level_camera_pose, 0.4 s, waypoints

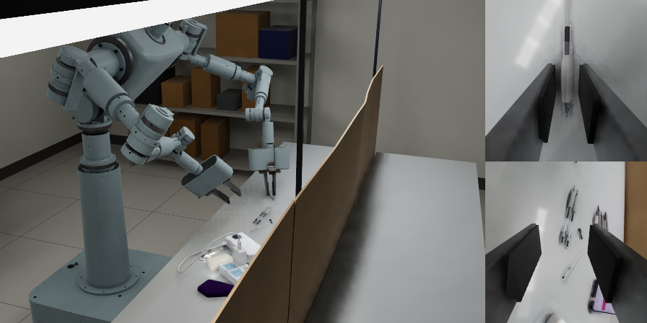R -35 758 1735, 62 68 39, 77 -62 -14, 43. L 109 848 1977, 5 97 -24, -98 0 -18, 20. Camera 867, 0 34 94, 100 0 0
R491689684562568539577438486043 L527712744505597476402500482020

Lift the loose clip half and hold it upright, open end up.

R491689684562568539577438486042 L527706744504597476401500483030
